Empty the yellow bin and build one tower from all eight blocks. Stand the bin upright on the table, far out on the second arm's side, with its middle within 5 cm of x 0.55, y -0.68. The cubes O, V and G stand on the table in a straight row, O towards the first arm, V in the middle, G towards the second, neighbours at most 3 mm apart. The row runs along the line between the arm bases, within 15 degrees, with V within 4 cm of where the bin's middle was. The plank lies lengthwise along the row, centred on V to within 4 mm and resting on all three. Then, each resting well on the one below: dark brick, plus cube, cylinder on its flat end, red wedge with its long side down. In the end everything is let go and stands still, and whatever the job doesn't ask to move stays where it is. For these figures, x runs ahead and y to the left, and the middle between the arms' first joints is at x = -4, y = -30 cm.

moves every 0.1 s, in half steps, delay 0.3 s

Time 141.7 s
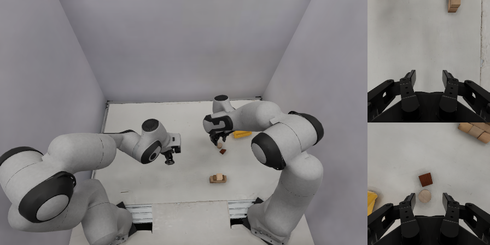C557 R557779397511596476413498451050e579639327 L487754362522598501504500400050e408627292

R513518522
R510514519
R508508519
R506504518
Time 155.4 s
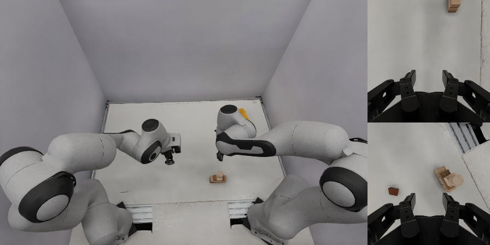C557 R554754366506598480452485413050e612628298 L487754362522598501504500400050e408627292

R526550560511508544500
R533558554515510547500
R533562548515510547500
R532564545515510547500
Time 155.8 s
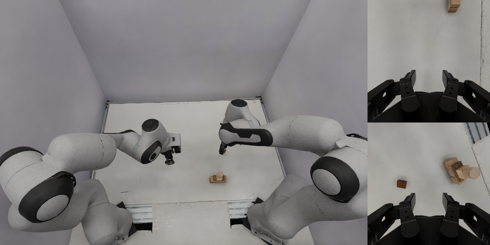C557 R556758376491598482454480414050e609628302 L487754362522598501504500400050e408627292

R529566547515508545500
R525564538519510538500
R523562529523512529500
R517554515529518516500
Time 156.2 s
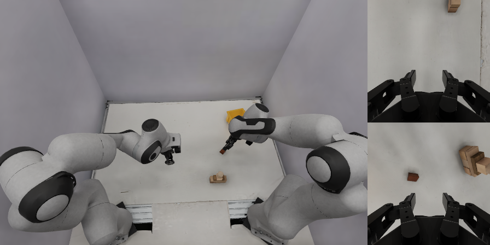C557 R562765385464593491455474415050e608629306 L487754362522598501504500400050e408627292

R510548501534524505500
R505544481535528499500
R501542465536530497500
R496530466523520498500
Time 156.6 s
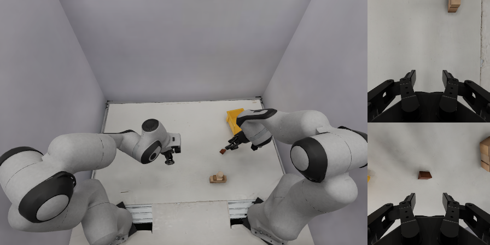C557 R567772390448585507452478415050e602630312 L487754362522598501504500400050e408627292

R495528470523520498500
R495526480523522498500
R491522485519518499500
R489526487511510499500
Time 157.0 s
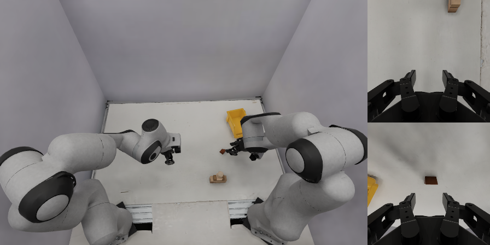C557 R569777387451582529440492420050e598630313 L487754362522598501504500400050e408627292

R481524493
R476526498
R473528499
R473530501
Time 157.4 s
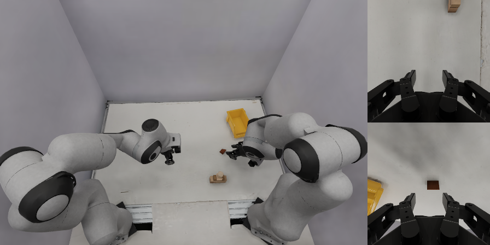C557 R571780386455579541433500426050e596630313 L487754362522598501504500400050e408627292

R475528502
R476522504
R478516505
R478510505
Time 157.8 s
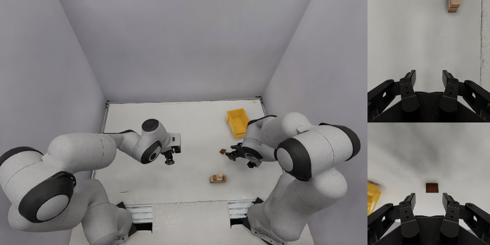C557 R570782385455579541433500426050e593631315 L487754362522598501504500400050e408627292

R478508505
R479506503
R481506501
R487506501
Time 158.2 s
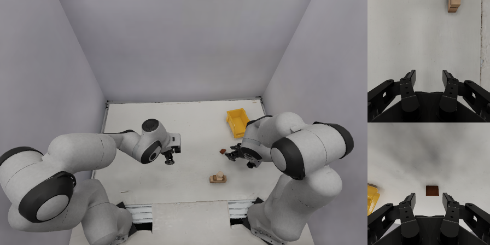C557 R570784385455579541433500426050e589632316 L487754362522598501504500400050e408627292

R494504500
hold
hold
hold
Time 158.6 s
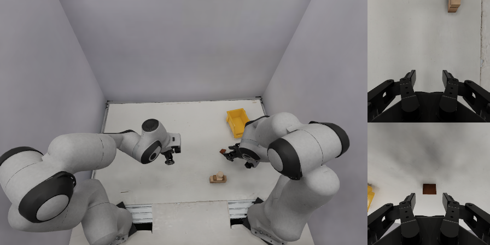C557 R567784386454579541433500425050e587632317 L487754362522598501504500400050e408627292

hold
hold
R497506503500504500500
R492514508
R492514506
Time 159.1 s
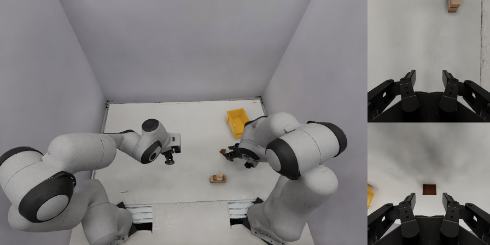C557 R567785386454579541433500425050e586633317 L487754362522598501504500400050e408627292

R490520508499502498500
R492522508499504498500
R490522508
R492518506
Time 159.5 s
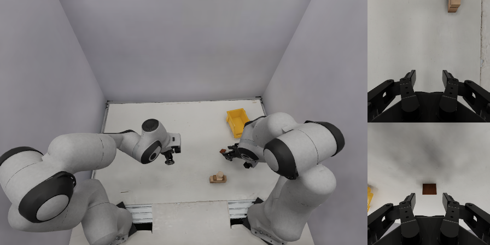C557 R566785387454578542432500427050e584633318 L487754362522598501504500400050e408627292

R492518506
R494518507499502498500
R492520508501504498500
R494518507
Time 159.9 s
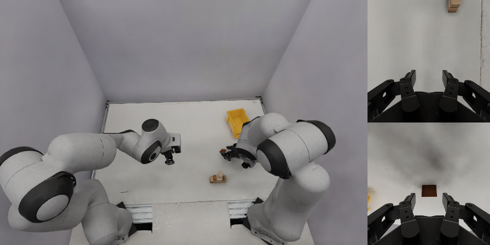C557 R565787388455578543431500428050e580635319 L487754362522598501504500400050e408627292

R495514503
R498510501
R500506500
hold
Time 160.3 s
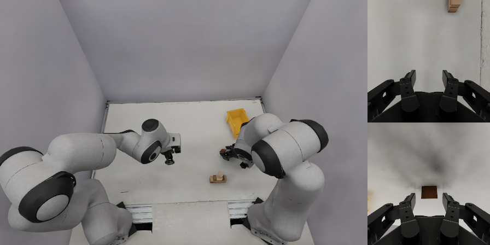C557 R564789389456578544429500429050e577636320 L487754362522598501504500400050e408627292

hold
R498502499498500499460
R498502499498500499460
R498502499498500499460
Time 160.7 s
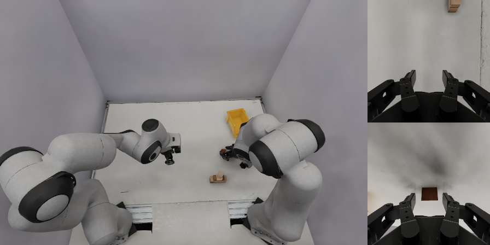C557 R564790389457579544429500429050e575637320 L487754362522598501504500400050e408627292

R500502500500500500463
R502500499500500500472
R502500499500500500473
R502500499500500500473
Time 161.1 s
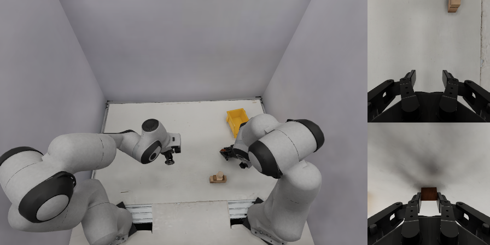C557 R563790389457579544429500430028e575637320 L487754362522598501504500400050e408627292

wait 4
R502496499493502496490
R502490499485504494490
R502480501472510487490
R501472502461514482490
R499470502454516478490
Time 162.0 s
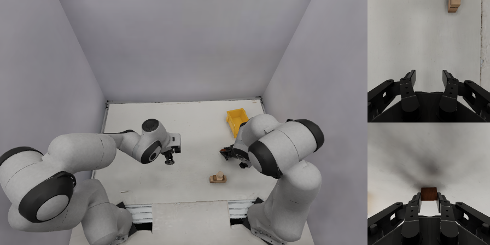C557 R563790389457579543429499430027e575637320 L487754362522598501504500400050e408627292

R496472507454518478490
R499474512456520478490
R505476514457522476490
R508478517455524476490
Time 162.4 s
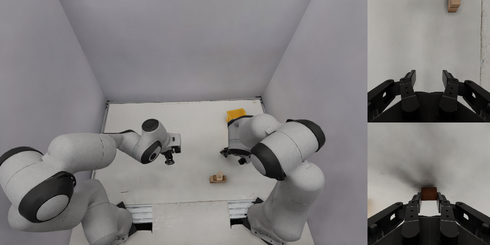C557 R563789388465589528425491435027e575637319 L487754362522598501504500400050e408627292

R509478515453526475490
R507480512449528474490
R506480510447528474490
R505482512447526474490
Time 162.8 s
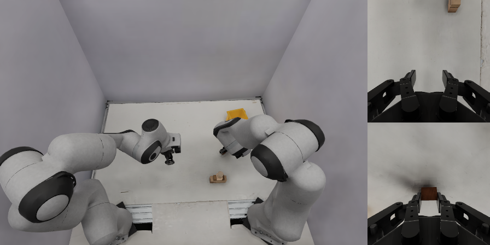C557 R563788388476597510419486443027e575636319 L487754362522598501504500400050e408627292

R508486519449524472490
R508492525454520471490
R507496527454518471490
R509498527454516471490e431564558
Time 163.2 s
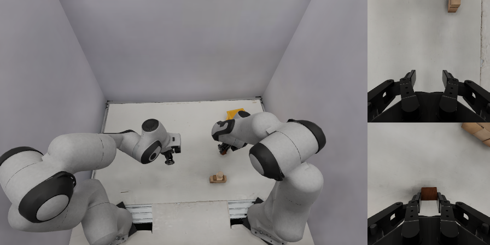C557 R562786386486598486411481458027e574637319 L487754362522598501504500400050e408627292

R513498530454516471490e439570569
R513498530455516474490
R511498530455516476490
R506500531455516476490
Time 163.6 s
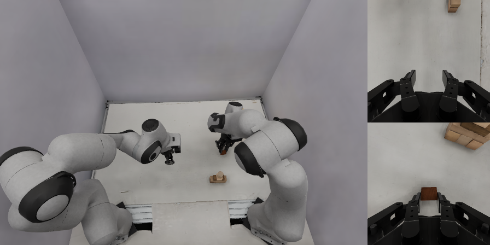C557 R562786386494592462405483473027e565644324 L487754362522598501504500400050e408627292

R504502532453516475490
R504508534460512479490
R505512536465508483490
R505514534471506484490
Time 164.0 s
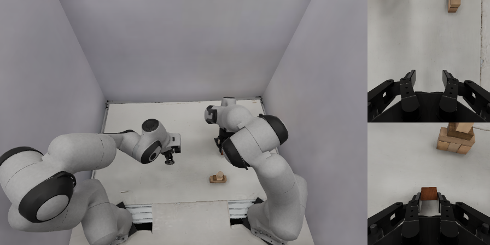C557 R563786385499581441401489487027e558654334 L487754362522598501504500400050e408627292

R504506532480504491490
R502502532482504491490
R500498531483504494490
R500496531489504495490
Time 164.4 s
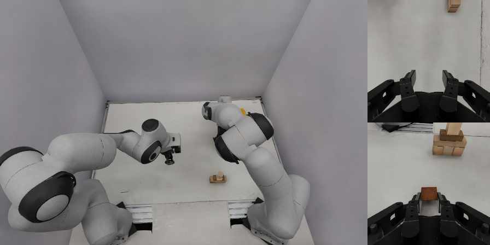C557 R563789386502568427400497495027e555666344 L487754362522598501504500400050e408627292

R500494531
R501494529
R501492529
R501492529505498503490
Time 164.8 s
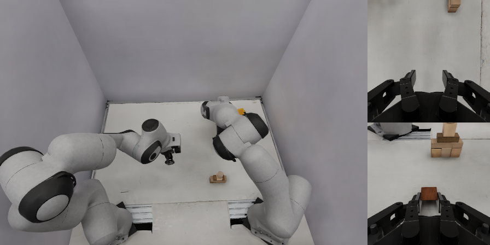C557 R563790386502561420400501498027e554672348 L487754362522598501504500400050e408627292

R501492529505498503490
R502492525505498503490
R504492518
R504494507
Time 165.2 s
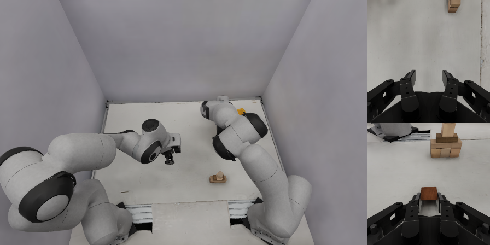C557 R562790387503560420400502498027e554674349 L487754362522598501504500400050e408627292

R504496499
R501498496
R500498494
R499498496
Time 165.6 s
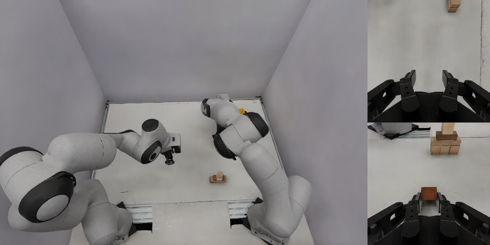C557 R563790391502561421400501498027e556674350 L487754362522598501504500400050e408627292

R501496496
R501496498
R501496498
hold
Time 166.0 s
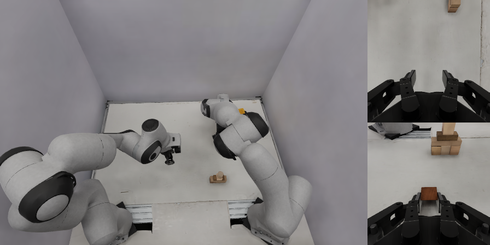C557 R563790390503561421400501497027e556674350 L487754362522598501504500400050e408627292

hold
R501500496
R503500497
hold
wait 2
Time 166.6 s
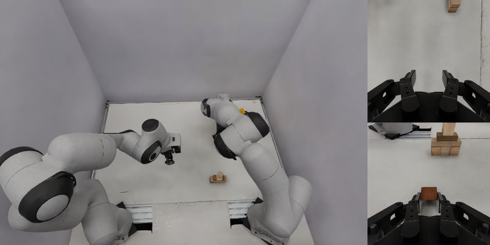C557 R563789390502561421400500497027e556673350 L487754362522598501504500400050e408627292

hold
hold
R498500499500500500522
R500500500500500500522
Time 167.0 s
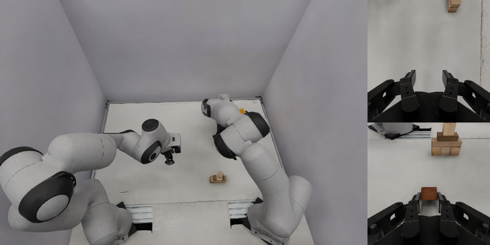C557 R563789390502561421400500497027e556673350 L487754362522598501504500400050e408627292

R500500500500500500522
R500500500500500500514
R500500500500500500506
hold
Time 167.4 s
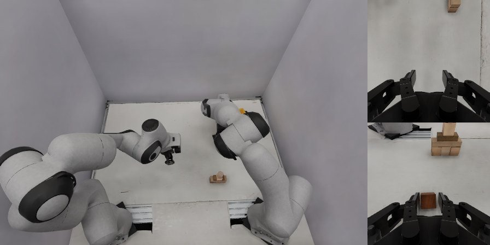C557 R563789390502561421400500497039e556673350 L487754362522598501504500400050e408627292

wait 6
R500486516
R500472531
R499454551
R497438565
R496444548508500500500
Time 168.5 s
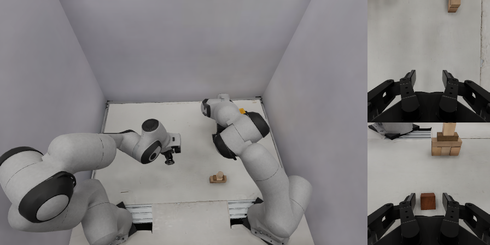C557 R563789390502562421400500497049e556673350 L487754362522598501504500400050e408627292

R497458526521502499500
R499478498533502498500
R498494475544502499500
R495506457546502500500
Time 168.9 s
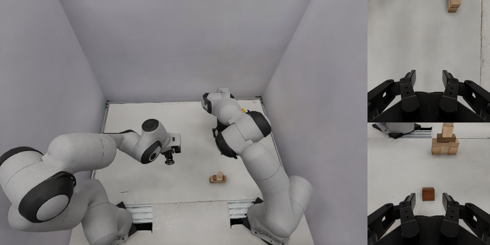C557 R563783398502565424400499496049e557671350 L487754362522598501504500400050e408627292

R494510451543502503500
R493508455532504504500
R495508464520506503500
R496510474509508504500
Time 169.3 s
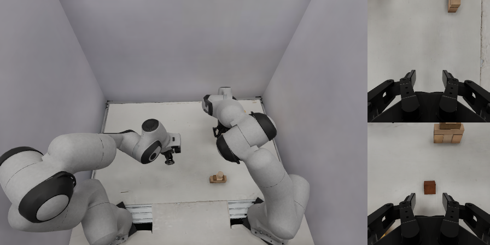C557 R563783399504580440400501495049e556662341 L487754362522598501504500400050e408627292

R498512485505508503500
R496516491503508503500
R493518494503506503500
R489516495503506503500
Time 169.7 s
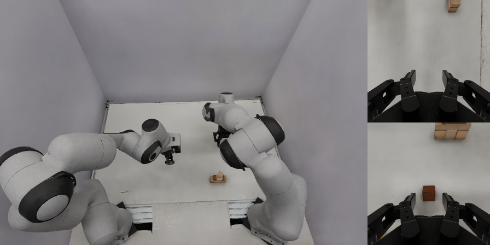C557 R563784393504586448400501494049e557654333 L487754362522598501504500400050e408627292

R486512498503506503500
R485508500501504502500
R485506502501504504500
R484504504501506504500e507498506
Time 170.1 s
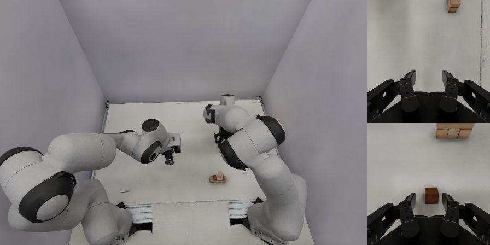C557 R565786391504586449400502495049e557653332 L487754362522598501504500400050e408627292

R486504505501506504500
R486504505
R491502504
R495500503
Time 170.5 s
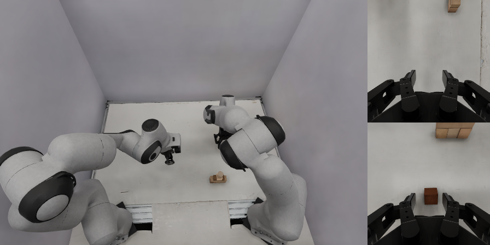C557 R564786391504586449400501495049e557653332 L487754362522598501504500400050e408627292

R497498503
R497498503
hold
hold
